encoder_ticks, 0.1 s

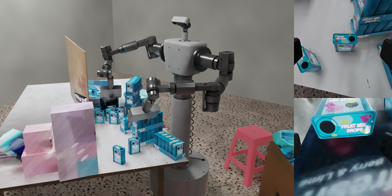R joints -17 67 4 -80 72 110 -7, 423 -387 129, -19 -38 -90, 90 -43 -1, 94. L joints 3 59 -1 -62 -127 74 75, 580 266 242, -10 -64 -76, -99 16 -1, 94. Camera 1334 1479 922, -53 -78 -34, -83 56 0
1855,2815,2094,1134,2870,3302,1966,94,2082,2717,2042,1340,605,2891,2896,94

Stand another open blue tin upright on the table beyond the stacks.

1855,2815,2094,1134,2870,3302,1967,94,2082,2717,2042,1340,605,2891,2896,94
